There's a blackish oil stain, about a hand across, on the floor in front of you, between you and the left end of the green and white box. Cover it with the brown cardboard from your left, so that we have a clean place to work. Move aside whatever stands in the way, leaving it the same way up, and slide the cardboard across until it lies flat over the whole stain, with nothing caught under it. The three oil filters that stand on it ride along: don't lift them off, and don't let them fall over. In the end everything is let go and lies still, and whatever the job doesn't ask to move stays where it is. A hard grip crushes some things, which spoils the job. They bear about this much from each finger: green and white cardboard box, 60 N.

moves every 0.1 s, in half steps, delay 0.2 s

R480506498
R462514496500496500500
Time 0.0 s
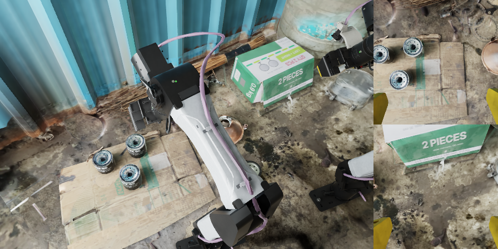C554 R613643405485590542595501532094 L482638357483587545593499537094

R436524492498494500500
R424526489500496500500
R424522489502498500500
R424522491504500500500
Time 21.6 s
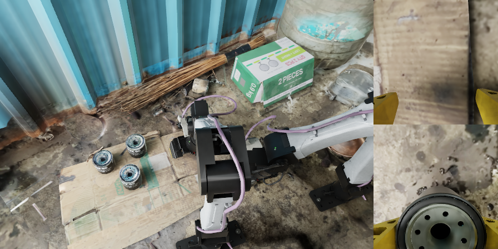C554 R551702347494594534597498523066 L498710373471593523591520536074

R506488500
R506484498
R502476498
R502470500
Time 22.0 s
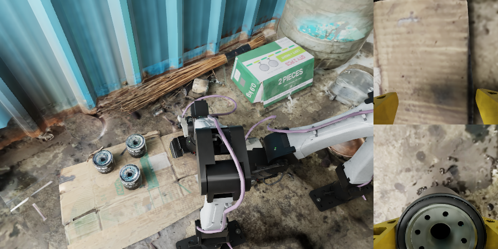C554 R551702347494594534597498523066 L498710373471593523591520536074

R502464500
R498458498
R494454498
R494454498498500506490
R494458498498500506490
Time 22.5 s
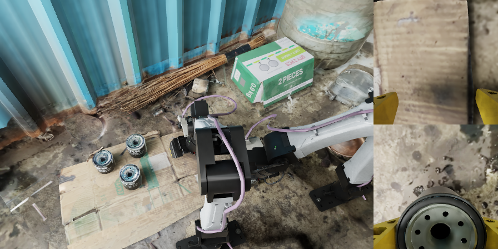C554 R552701347496594534597495523066 L498710373471593523591520536074

R496462498498500506490
R496466498498500508490
R494468498498500508490
R494468498498500508490
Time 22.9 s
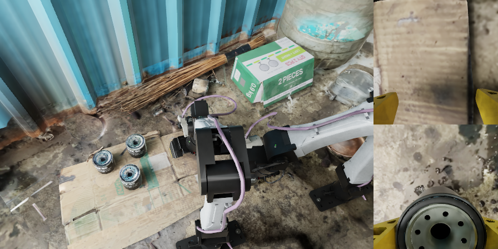C554 R552699347497594534597494523066 L498710373471593523591520536074

R494468498498500508490
R492472498498500508490
R494482498
R498496500
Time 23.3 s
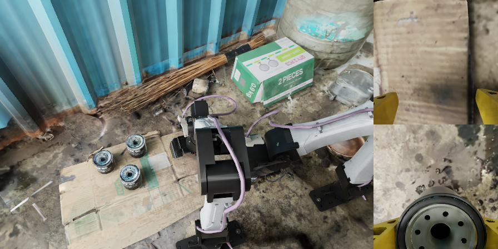C554 R551696347495594534597497523066 L498710373471593523591520536074

hold
hold
hold
hold
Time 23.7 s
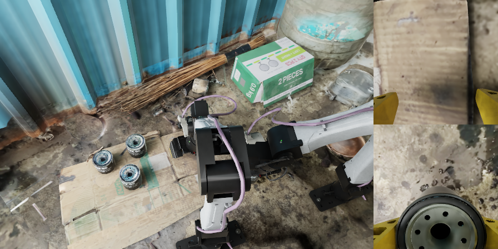C554 R551695347494594533597498523066 L498710373471593523591520536074

hold
L500502500
L500506500
L500506500
L500506500
L500506500
L500506500
L500504500
L500506498
L500506498
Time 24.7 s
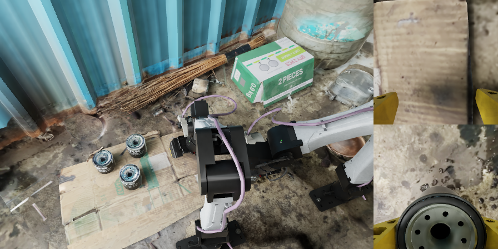C554 R551695347494594533597499523066 L498710374471593524591519536074

L500504498
L500504498
L500504498
R516502514 L496502496
